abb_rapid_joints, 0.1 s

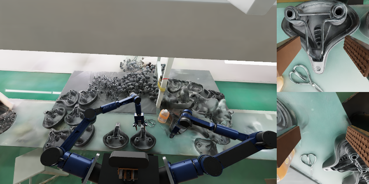R joints 12 8 -132 -66 -81 11, 273 -337 194, -11 8 -99, -80 59 14, 68. L joints -8 98 -34 52 -88 -55, 315 -57 159, -38 -13 -92, -4 99 -12, 65. Camera -78 -25 1224, 62 1 -79, 4 -100 3
T_ROB_R: MoveAbsJ [11.8,8.4,-132.4,-65.8,-80.5,10.9], vmax, fine, tool0;
T_ROB_R: g_MoveTo 67.8;
T_ROB_L: MoveAbsJ [-8.2,98.4,-34.0,52.4,-87.8,-55.5], vmax, fine, tool0;
T_ROB_L: g_MoveTo 65.1;

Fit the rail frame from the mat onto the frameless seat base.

T_ROB_R: g_MoveTo 69.7;
T_ROB_L: MoveAbsJ [-9.2,96.0,-36.0,51.7,-88.7,-55.6], vmax, fine, tool0;
T_ROB_L: g_MoveTo 70.2;
